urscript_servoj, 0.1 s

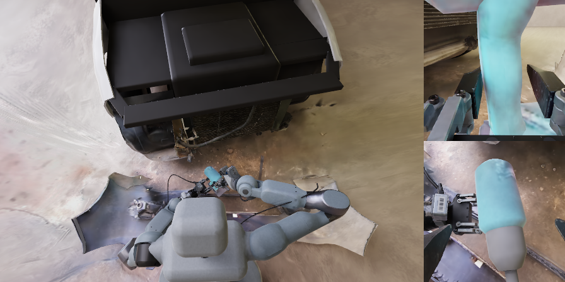R joints 29 22 -69 139 120 -33 44, 391 -80 480, 49 38 -79, 57 -82 -4, 98. L joints 61 -60 8 -87 -24 -22 23, 445 -50 319, 55 -83 3, -83 -56 -1, 43. Camera -91 -42 1652, 53 0 -85, -4 -100 -2
servoj([0.5140, 0.3899, -1.2015, 2.4230, 2.0974, -0.5786, 0.7682]) # right
rq_move(8) # right
servoj([1.0728, -1.0446, 0.1483, -1.5218, -0.4266, -0.3867, 0.4015]) # left
rq_move(148) # left

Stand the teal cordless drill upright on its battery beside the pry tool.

servoj([0.5139, 0.3919, -1.2025, 2.4224, 2.0988, -0.5769, 0.7700]) # right
rq_move(7) # right
servoj([1.0706, -1.0433, 0.1459, -1.5283, -0.4288, -0.3866, 0.4038]) # left
rq_move(255) # left
